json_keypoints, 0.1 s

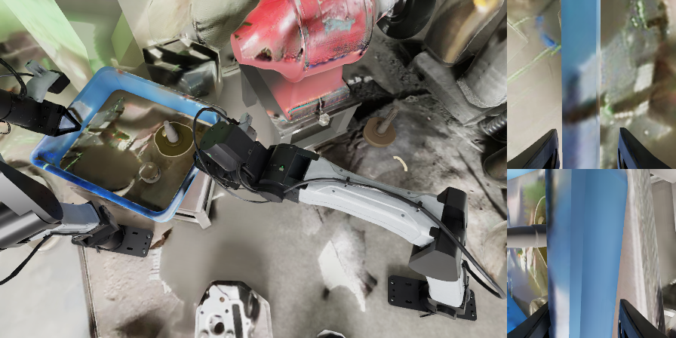R 172 168 215, 33 67 -66, -10 -68 -73, 42. L 205 500 211, 33 -22 -92, -19 -97 17, 41. Camera -88 15 806, 40 7 -91, 18 -98 0
{"right": {"points": [132.2, 87.1, 294.3, 175.1, 188.3, 237.3, 169.1, 146.8, 192.2]}, "left": {"points": [165.5, 526.5, 320.8, 199.6, 470.4, 215.9, 211.3, 529.1, 205.9]}}

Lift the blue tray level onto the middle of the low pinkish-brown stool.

{"right": {"points": [134.4, 76.2, 277.2, 192.1, 175.2, 221.9, 179.7, 114.4, 164.6]}, "left": {"points": [171.2, 527.4, 297.0, 198.9, 439.6, 209.1, 214.2, 516.9, 177.7]}}
